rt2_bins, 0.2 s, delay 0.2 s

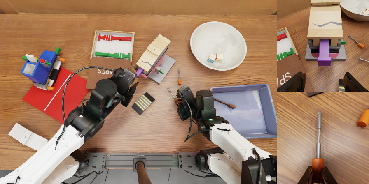R 253 -170 30, 53 33 -78, 51 -86 -2, 13. L 290 44 206, 71 -50 -49, -58 -81 -2, 41. Camera 55 23 816, 30 -1 -95, 0 -100 1

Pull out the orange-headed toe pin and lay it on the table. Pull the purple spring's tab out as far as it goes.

0 131 129 126 129 123 128 255 128 128 128 128 128 128 146
